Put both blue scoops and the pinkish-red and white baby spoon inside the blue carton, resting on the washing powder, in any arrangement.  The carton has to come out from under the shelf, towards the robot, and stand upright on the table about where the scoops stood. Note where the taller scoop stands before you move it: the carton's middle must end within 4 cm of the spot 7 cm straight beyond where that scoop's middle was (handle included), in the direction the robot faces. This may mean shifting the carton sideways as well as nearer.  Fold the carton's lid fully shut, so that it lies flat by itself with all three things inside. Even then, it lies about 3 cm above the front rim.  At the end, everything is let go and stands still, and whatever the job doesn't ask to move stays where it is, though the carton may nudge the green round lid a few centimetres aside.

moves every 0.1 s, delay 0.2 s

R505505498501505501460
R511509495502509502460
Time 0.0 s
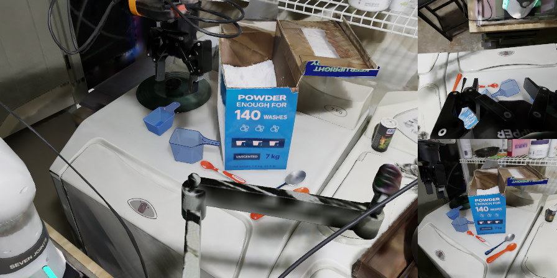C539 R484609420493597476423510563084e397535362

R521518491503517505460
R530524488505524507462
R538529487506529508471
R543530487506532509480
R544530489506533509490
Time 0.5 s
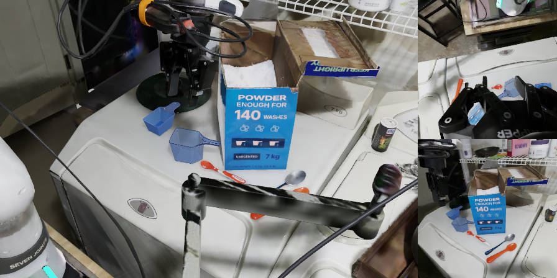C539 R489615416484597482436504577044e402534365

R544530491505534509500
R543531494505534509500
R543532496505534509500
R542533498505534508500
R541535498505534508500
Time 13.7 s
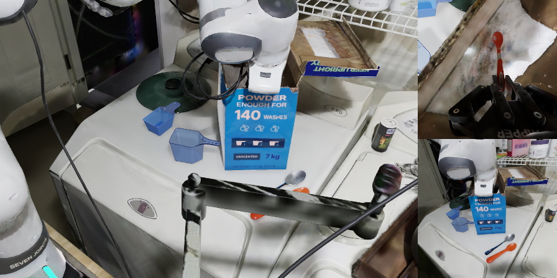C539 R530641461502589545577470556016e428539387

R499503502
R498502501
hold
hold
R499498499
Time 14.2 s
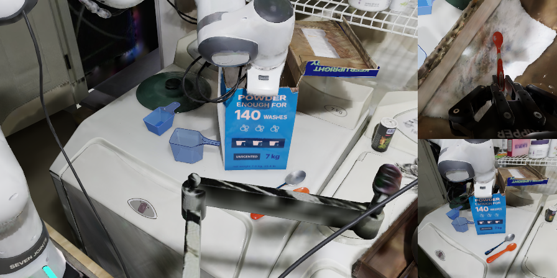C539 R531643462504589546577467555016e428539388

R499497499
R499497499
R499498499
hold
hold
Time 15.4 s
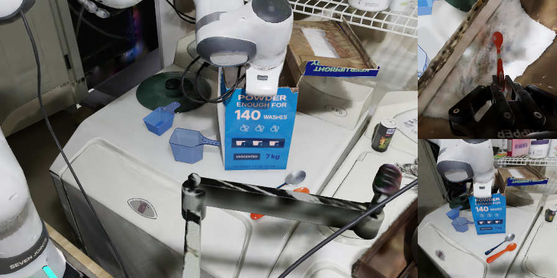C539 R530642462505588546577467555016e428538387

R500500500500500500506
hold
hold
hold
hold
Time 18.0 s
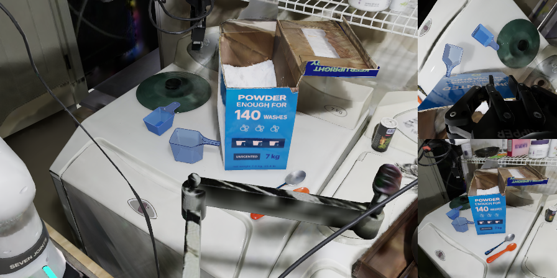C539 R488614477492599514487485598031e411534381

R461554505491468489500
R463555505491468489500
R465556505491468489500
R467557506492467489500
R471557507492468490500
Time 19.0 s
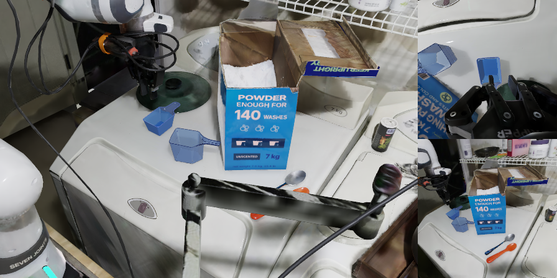C539 R458654479510599490423514563031e409535387

R504504507501494497500
R506501507501496497500
R505500507501496498500
R505500507501497498500
R504501506501497498500
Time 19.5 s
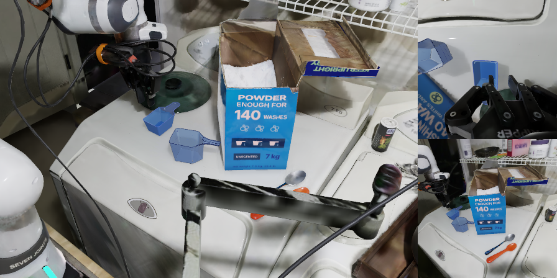C539 R457657479512599490420516558031e410535389

R503501505
R501502503
R500502502
hold
hold
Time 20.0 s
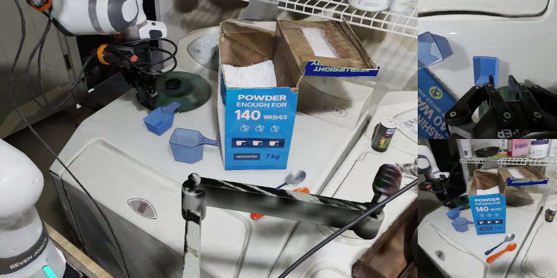C539 R458657481514599491419517556031e410535389

hold
hold
hold
hold
hold
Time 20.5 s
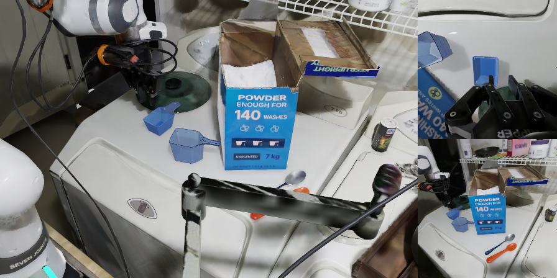C539 R458657481514599491419516556031e411536390

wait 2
R502509499
R503518499500499500500
R504525499
R503528498
R502526496
R501520496
R501515495
R501512495
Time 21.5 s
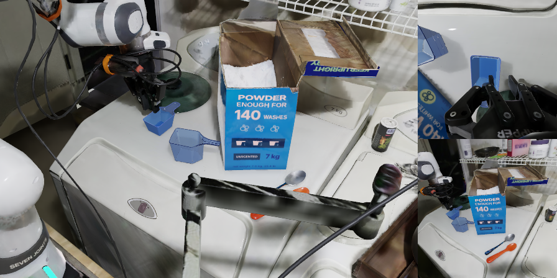C539 R460666481514599491417516554031e414537394

R501511495
R501510495
R501511495
R500509495
R500507495
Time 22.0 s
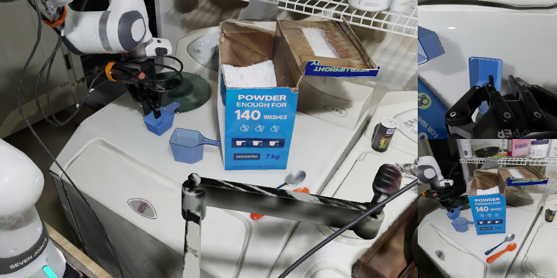C539 R460670481514599491417516553031e415538396

R500504496
R500502496
R500501496
R500501496
R500501496
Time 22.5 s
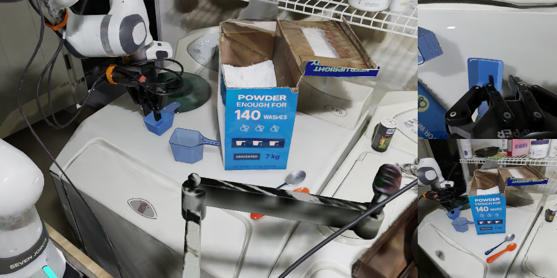C539 R460671481514599491417516554031e416538397

R500500496
R499499497
R499498498
R498497499
R498497499
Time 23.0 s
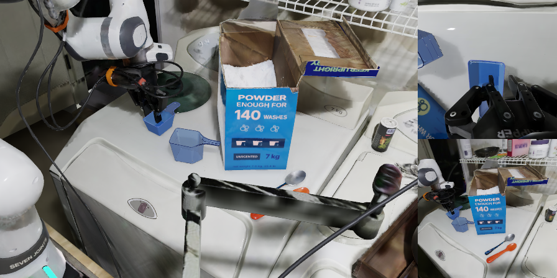C539 R461672480514599491418516555031e416538397

R498497500
R499498499
hold
hold
hold
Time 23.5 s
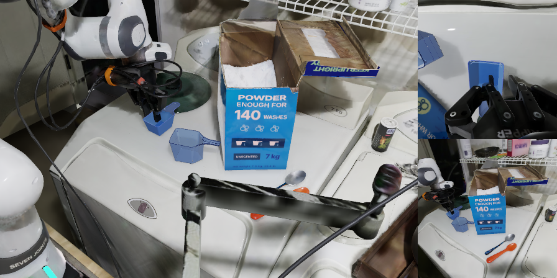C539 R460671480514599492418516555031e416538396

hold
hold
R500500501499499500470
R500500501499499500470
R500500500499499500473
R500500500499500501482
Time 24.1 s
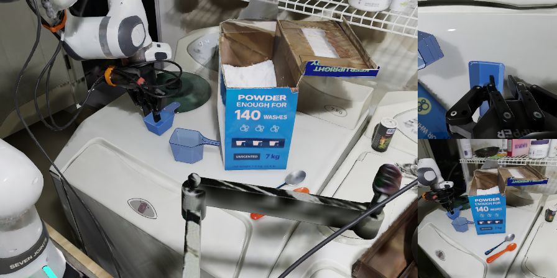C539 R460671480514599492418516555018e416538396

R500500500499500501492
hold
hold
hold
hold
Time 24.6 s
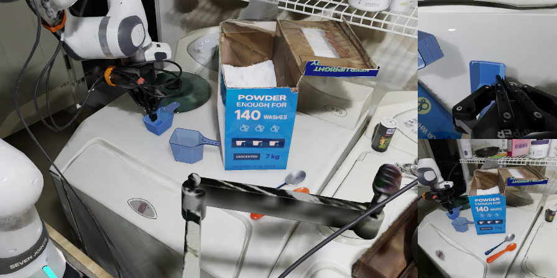C539 R460671480514599492418517555003e416538396

hold
R500501502
R500501502
R502491501
R504480501
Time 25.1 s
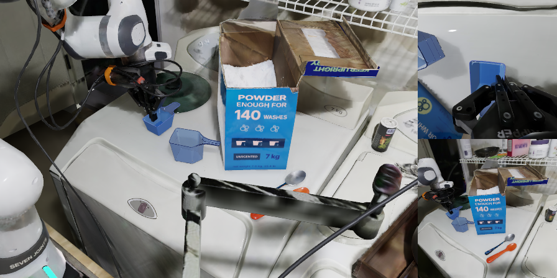C539 R460671480514599491418517555003e415538396

R508461497501505501498
R511444493501510501498
R514431487501516500498
R516424483501519500498
R518423481501521500498
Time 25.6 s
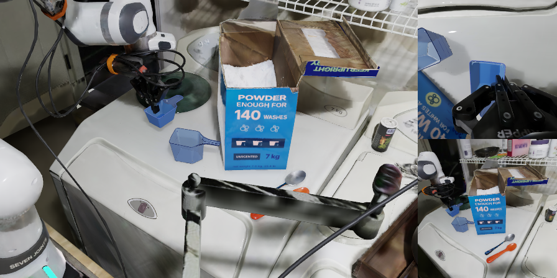C539 R464659479512599489422516560003e413536392

R519425480501522501498
R522429480501523501498
R525432480501524501498
R530435481501524501498
R533437482501524501498
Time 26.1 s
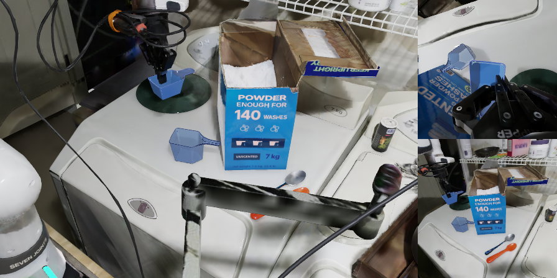C539 R472631472508599486439516577003e408534383

R539442483501524501498
R545445484501524502498
R553454485501524502498
R560462487501525502498
R568476490500525502498
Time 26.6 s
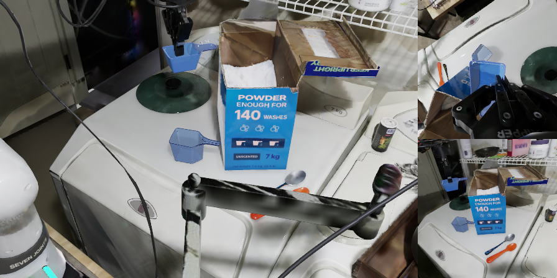C539 R486607463503599485461515591003e410534382

R573487492500525503498
R574499495499522502498
R574508497499519502498
R563512500499513501498
R552512502500508501498
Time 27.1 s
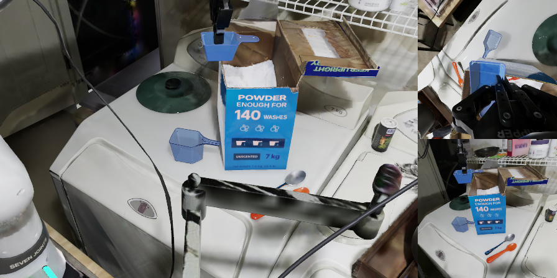C539 R511601456497599486486514598003e421537388

R533508505500505501498
R518503506500503500498
R509499505
R504498504
R503498503
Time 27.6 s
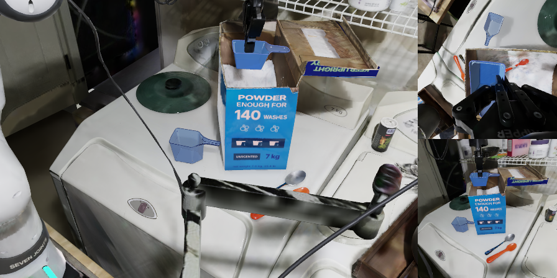C539 R523604456496599485491514599003e431541395

R502499502
R502501502
R502502502
R501502501
hold
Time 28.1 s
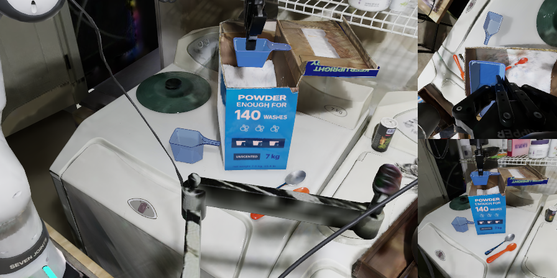C539 R523604457496599486492514599003e432542395

hold
hold
hold
hold
hold
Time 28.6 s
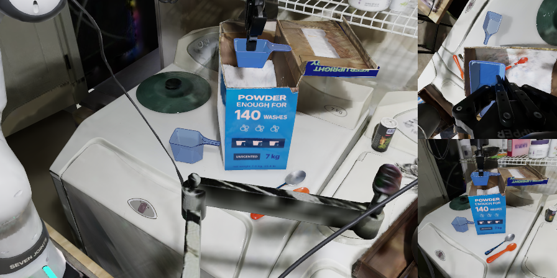C539 R524604457496599485493514599003e432542396

R500510500
R500521501
R500536501
R501547501
R500549501
R499551500
R499550499
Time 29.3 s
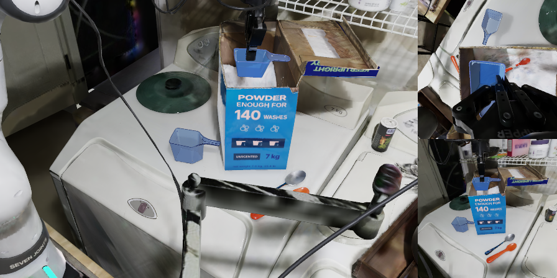C539 R524614458495599485493515599003e433543396

R498549499
R498548499
R498543499
R498537499
R498531499
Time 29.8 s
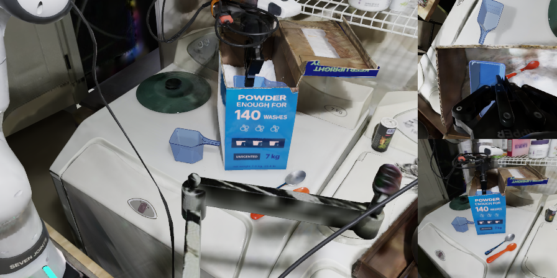C539 R524632458494599484493515599003e434543397

R498524499
R498520499
R498517500
R498515500
R499514500
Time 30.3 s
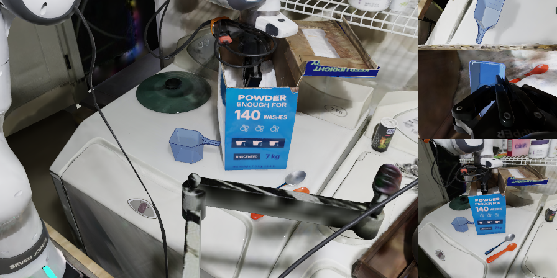C539 R524640457494599484493515599003e435544398

R499514500
R499514500
R499513500
R498510500
R498507500
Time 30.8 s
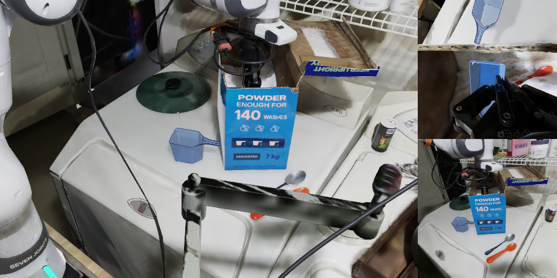C539 R524644457494599484493515599003e436545399

R498505500
R499504500
R499504500
R498503500
R497501499
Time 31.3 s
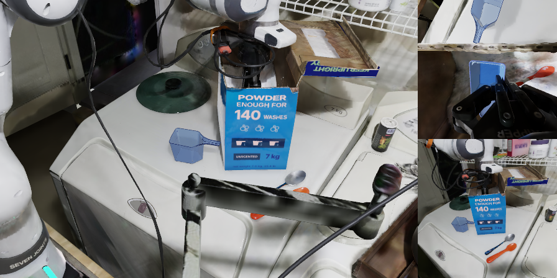C539 R524645458495599485493515599003e436545399

R497501498
R498500498
R498500498
R498500498
R498500498
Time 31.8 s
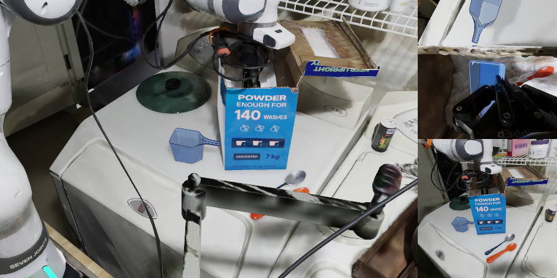C539 R524646458496599486493514599003e435544399

R499500498
R499500498
R499500498
R499500498
R499500498500500501528
R499500498500500501528
R500500498500500501525
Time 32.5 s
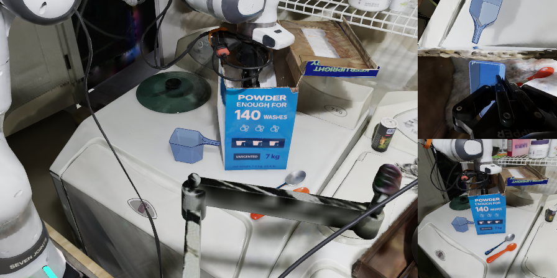C539 R524646458496599486493514599005e435544398

R502497501500500500516
R503495502500500500508
R502495502
R502496502
R502498502
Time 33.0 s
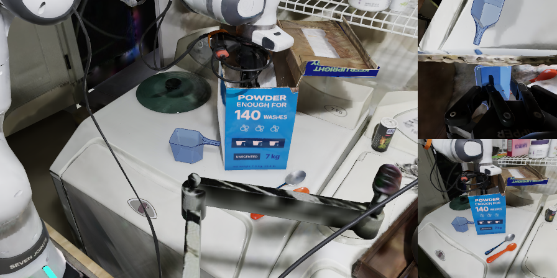C539 R523646457496599485493514599031e435544398

R502499502
R501500502
R501501502
R501502502
R503492501
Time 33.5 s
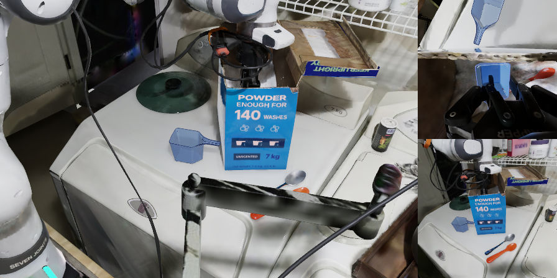C539 R523645457496599485493514599031e435544398

R504482500
R506463498501500500500
R506448495502501499500
R502435492504503499500
R496427489505505498500
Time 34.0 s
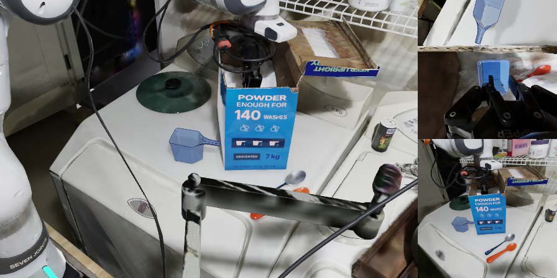C539 R525638457495599485494515599031e434543397

R485426487506506498500
R476429486506507498500
R460443483506508498500
R448455481506509498500
R437483479507509498500
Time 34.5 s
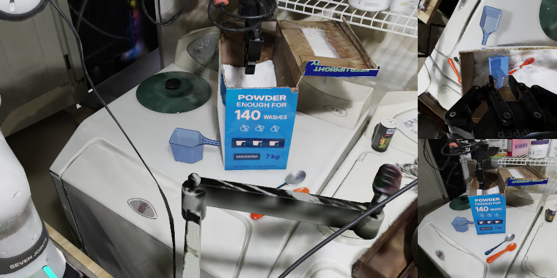C539 R521611453497600491500509600031e425539389

R428506478507509498500
R429533479507510498500
R435550480507510496500
R445564481507510495500
R452571481508510495500
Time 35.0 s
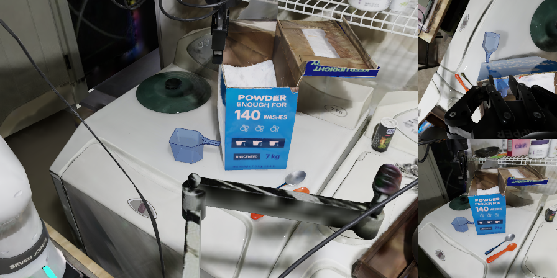C539 R501609446496600498509502600031e410534376

R460575483508510495500
R466575483509510495500
R474573485508509495500
R480570485508509496500
R487558487507509496500
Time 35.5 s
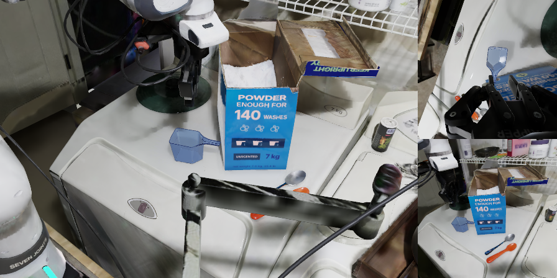C539 R488635441499600505518495598031e399534367

R491548488507508496500
R495529492505506497500
R498516495504504497500
R500506498503503498500
R501503499503503498500
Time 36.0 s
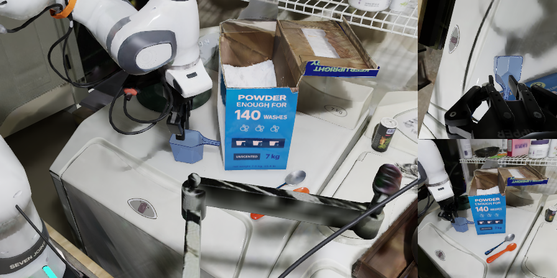C539 R484651438501600510524490597031e398534366

R501502499502503498500
R501502499502502498500
R500502498502502498500
R499502498
R498500498
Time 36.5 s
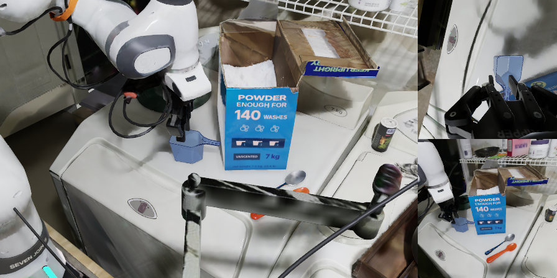C539 R485652438503599511525489596031e398534366

R498499499
R499498500
hold
hold
hold
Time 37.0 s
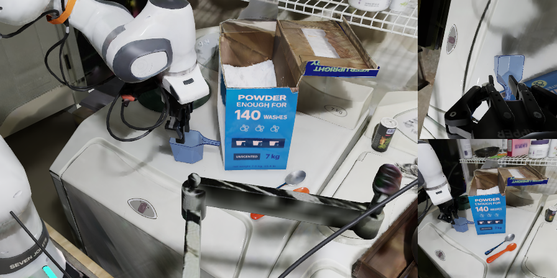C539 R485652437504599512526487596031e397534365

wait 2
R500510502
R500519502
R501527503
R501529504
R502527505
R502522506
